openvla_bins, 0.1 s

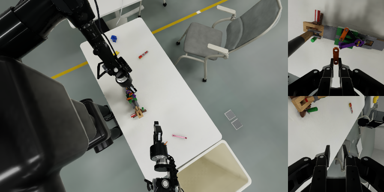R 63 150 592, 0 -67 75, 4 -74 -67, 25. L -66 -32 712, 26 39 88, -61 -64 46, 12. Camera 846, 0 -23 -97

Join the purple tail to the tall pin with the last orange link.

132 132 131 124 132 128 74 128 130 131 130 127 129 0
